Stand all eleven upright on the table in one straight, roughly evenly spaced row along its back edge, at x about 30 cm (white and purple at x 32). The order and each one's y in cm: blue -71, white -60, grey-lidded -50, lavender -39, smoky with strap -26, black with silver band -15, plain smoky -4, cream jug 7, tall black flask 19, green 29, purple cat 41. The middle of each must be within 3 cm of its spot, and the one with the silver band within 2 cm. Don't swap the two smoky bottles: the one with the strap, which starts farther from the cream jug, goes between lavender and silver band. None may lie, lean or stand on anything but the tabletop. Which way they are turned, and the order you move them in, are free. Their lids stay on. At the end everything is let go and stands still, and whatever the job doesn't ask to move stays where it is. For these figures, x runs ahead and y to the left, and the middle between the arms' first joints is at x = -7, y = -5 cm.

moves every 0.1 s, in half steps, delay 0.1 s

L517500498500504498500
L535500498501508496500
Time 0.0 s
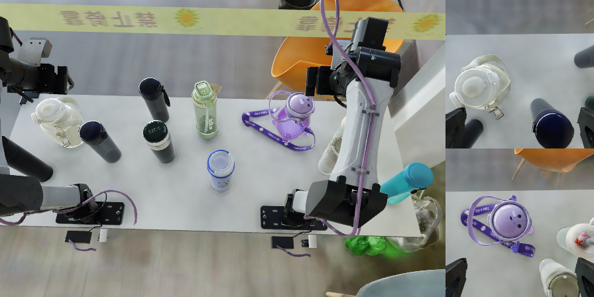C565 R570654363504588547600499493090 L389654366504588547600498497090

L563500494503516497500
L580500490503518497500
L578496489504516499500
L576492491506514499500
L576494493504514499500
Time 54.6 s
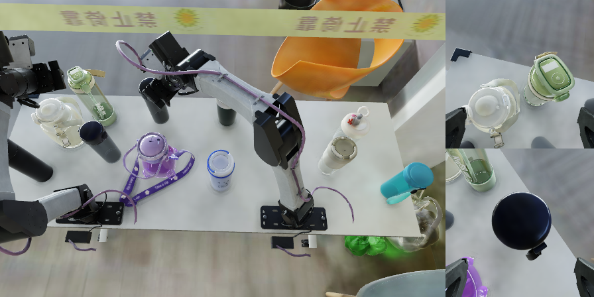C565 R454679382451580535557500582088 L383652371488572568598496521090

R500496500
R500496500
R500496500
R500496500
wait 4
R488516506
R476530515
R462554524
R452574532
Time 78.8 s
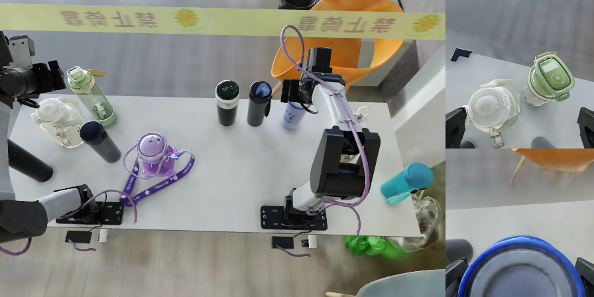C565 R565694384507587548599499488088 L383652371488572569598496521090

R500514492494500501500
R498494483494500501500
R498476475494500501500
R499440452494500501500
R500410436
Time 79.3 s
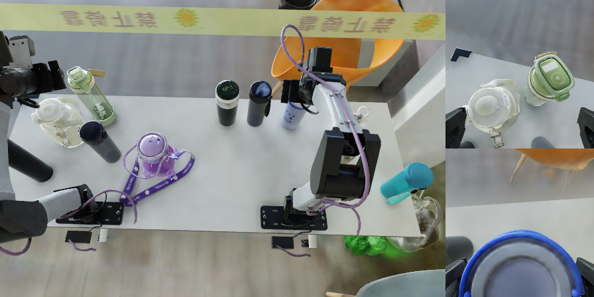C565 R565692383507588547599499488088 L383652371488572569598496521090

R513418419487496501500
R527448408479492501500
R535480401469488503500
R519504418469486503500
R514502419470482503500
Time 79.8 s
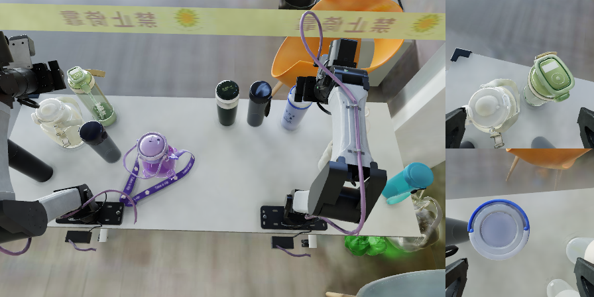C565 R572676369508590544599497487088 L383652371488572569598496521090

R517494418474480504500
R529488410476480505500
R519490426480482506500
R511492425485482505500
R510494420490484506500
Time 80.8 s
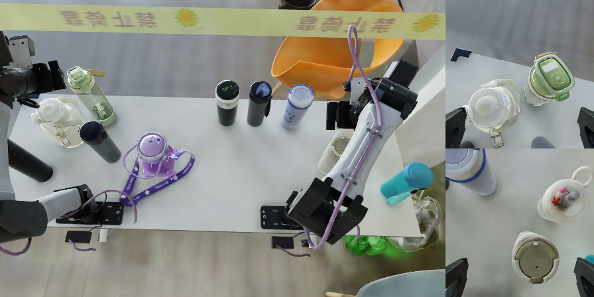C565 R586669344508593537599495491088 L383652371488572569598496521090

R497520434504496509500
R493534443508496510500
R489546450509496512500
R496550446512502511500
R492534465510498509500
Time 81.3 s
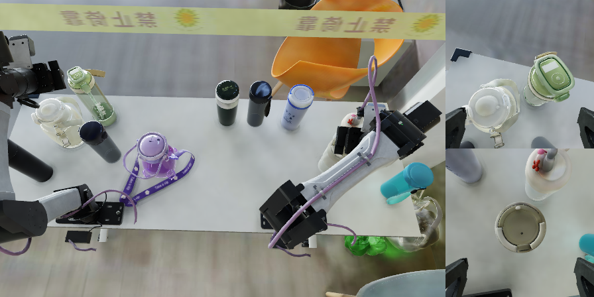C565 R590673328512590541598495480088 L383652371488572569598496521090

R487534493511492507500
R487538511508490508500
R488542516506492510500
R491536514504494509500
R491532514505496507500
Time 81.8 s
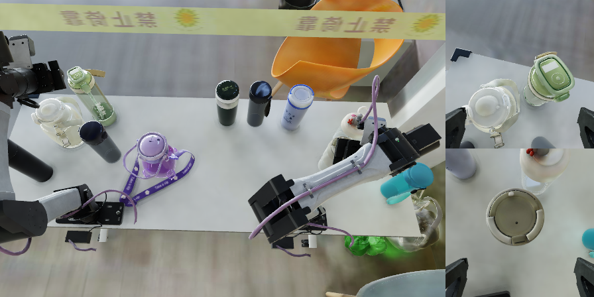C565 R591678325513589544598496478088 L383652371488572569598496521090

R489526514505496507500
R487526513504496509500
R489526514504496511500
R486528515502496511500
R485526513501498513500
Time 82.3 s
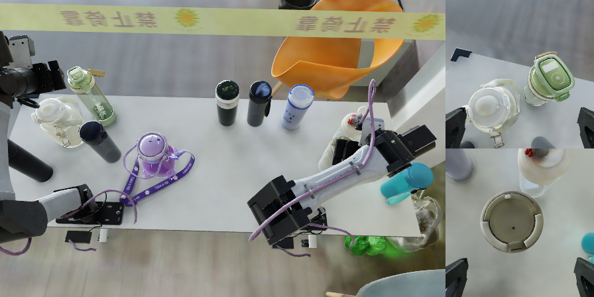C565 R592681327515588545598494480088 L383652371488572569598496521090

R483522511501498513500
R487520505501500513500
R485520505499498512500
R483520504499498512500
R483518502499498512500
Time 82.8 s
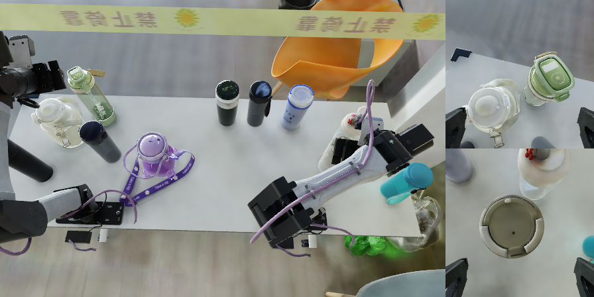C565 R592682328514588546598495479088 L383652371488572569598496521090

R485516503500498510500
R489508502500498508500
R491504502
R494502501
R494502499
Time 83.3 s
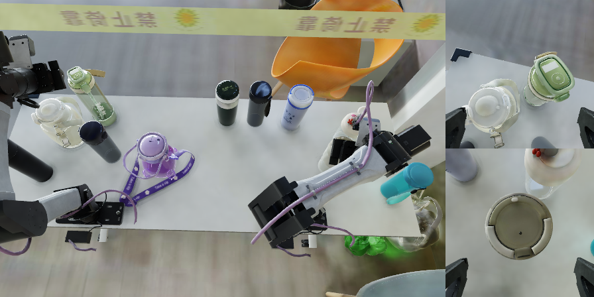C565 R590684328511588546598498480088 L383652371488572569598496521090

hold
hold
hold
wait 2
R505518513
R508538527
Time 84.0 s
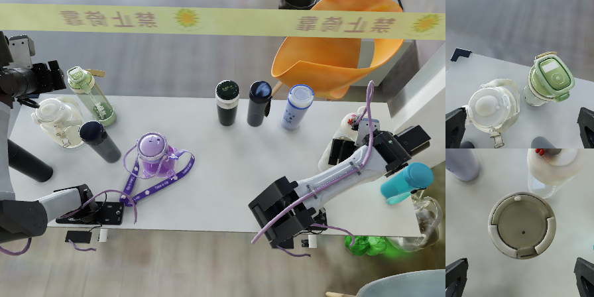C565 R590684328510588546598499481088 L383652371488572569598496521090

R512556538
R524560540501504494500
R530552538502508490500
R525552533499508494500
R519542523498508498500
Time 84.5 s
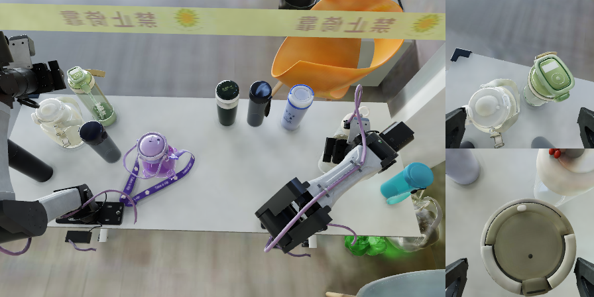C565 R590695335508588547599500484088 L383652371488572569598496521090

R521528517499508494500
R522512511502506492500
R517504508502504492500
R513502505499504494500
R512500503499504496500
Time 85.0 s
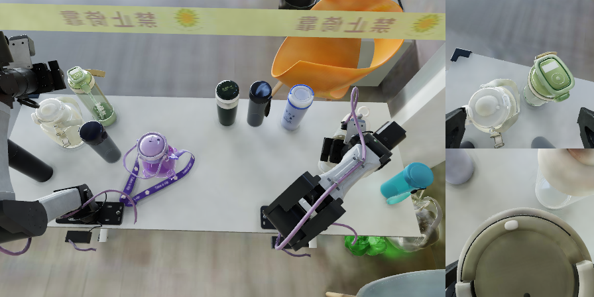C565 R591701337507588546598502482089 L383652371488572569598496521090

R510500502499504496500
R510500500
R510500500499502496460
R510500500499502496460
R506500499498502498460
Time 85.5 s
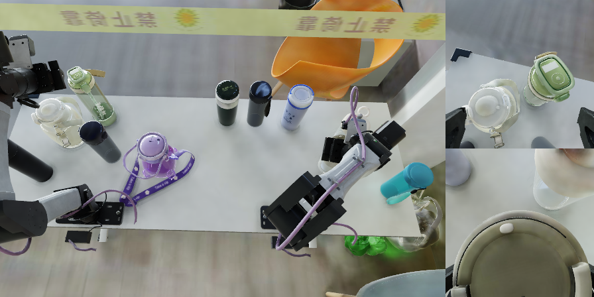C565 R591701338508588546598501481083 L383652371488572569598496521090

R506500499499502496460
R506500499499500496460
R505482497
R505464495
R500428502498492498490
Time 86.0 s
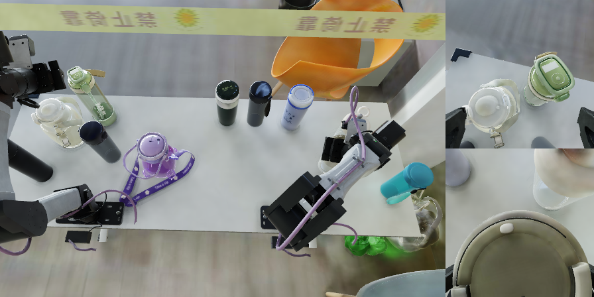C565 R591701337508589545598501480083 L383652371488572569598496521090

R495394511501484496490
R480392541507472495490
R461414561509464496490
R447446562506464499490
R448466566504466501490
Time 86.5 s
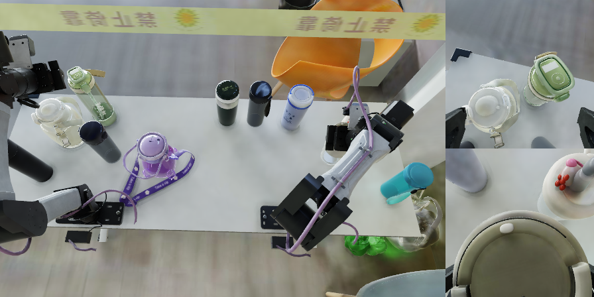C565 R588688343504590544600499493083 L383652371488572569598496521090

R458466575508470500490
R467464581511474496490
R495460591515480495490
R522458600517486496490
R541458608517488496490
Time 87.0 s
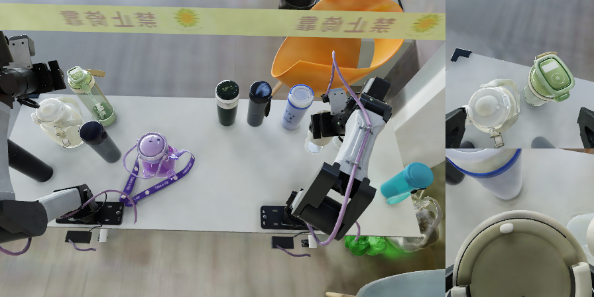C565 R579690354492592539599503514083 L383652371488572569598496521090

R547458609520488494490
R543460606520484494490
R538460595520484494490
R536472592519482496490
R532480585519482498490
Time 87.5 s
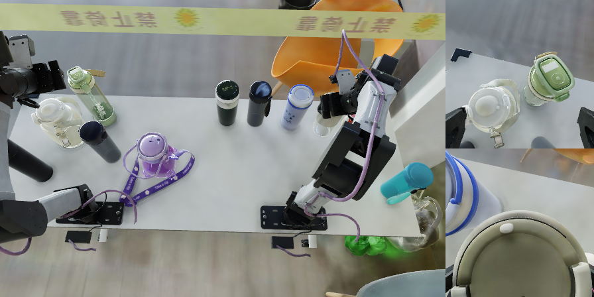C565 R589691372491592538598502519083 L383652371488572569598496521090

R522480573519482498490
R512488556518484500490
R505488542520486501490
R504490538520486501490
R501488533520488501490
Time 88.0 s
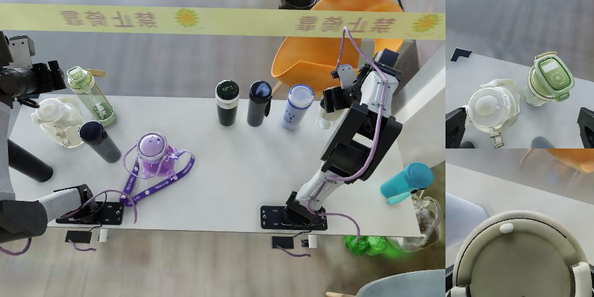C565 R593695379490592539597501524083 L383652371488572569598496521090

R498494526516490502490
R496496519514492503490
R496498519513492505490
R496498519513492505490
R496492519514492503490
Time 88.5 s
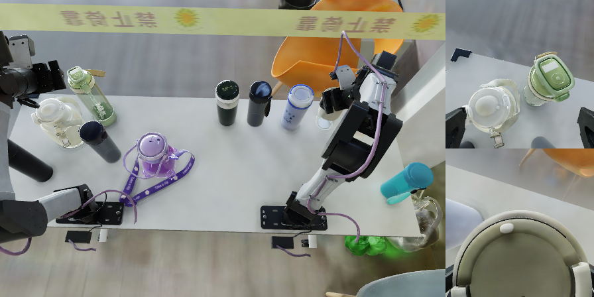C565 R593699380490591539597500525083 L383652371488572569598496521090

R496492518516494504490
R496492518516494504490
R496488518516494504490
R494486515513494505490
R495486513511494505490
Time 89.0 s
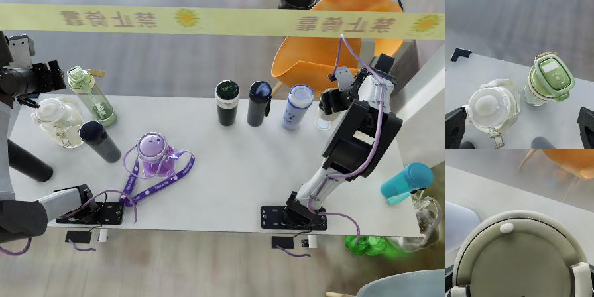C565 R593700381490591541597499526083 L383652371488572569598496521090

R495486511509494504490
R493486511509494504490
R495486511509494504490
R495486511509496504490
R496488509507496504490
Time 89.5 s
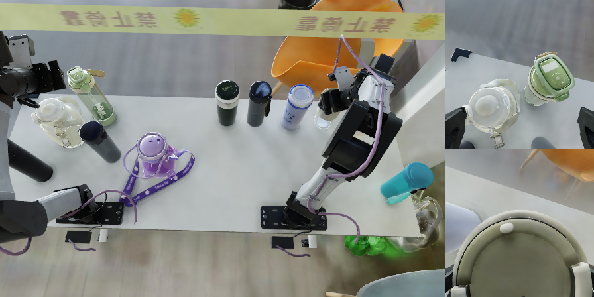C565 R593700382488590542596500527083 L383652371488572569598496521090

R498490508506498501490
R499492506
R501492504
R502494502
R502494500
